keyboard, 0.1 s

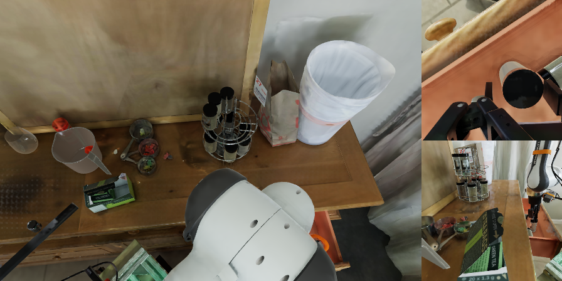R 167 1052 119, -6 99 -12, -91 0 41, 59. Camera 896, 0 87 49, 100 0 0

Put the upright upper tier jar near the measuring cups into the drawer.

> x1
